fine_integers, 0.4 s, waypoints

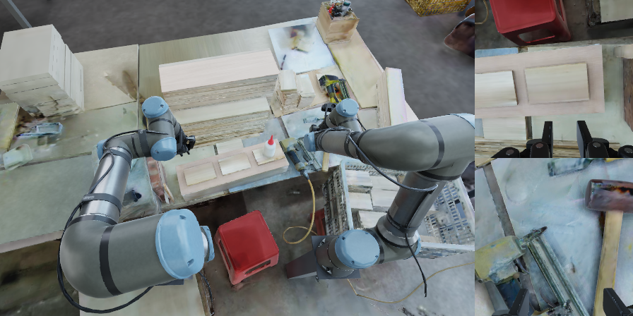R 568 -383 192, 25 1 -97, -12 -99 -4, 71. L 411 257 335, 2 -10 -99, -19 98 -10, 26. Camera -111 49 1242, 47 -1 -88, -3 -100 0
56765,-38306,19157,-30825,1912,-3859,7057,41081,25651,33534,-3068,31122,-1635,2555

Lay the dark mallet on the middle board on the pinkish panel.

64034,-47566,14969,-31124,4122,-296,6215,41067,25655,33518,-3070,31132,-1616,2530
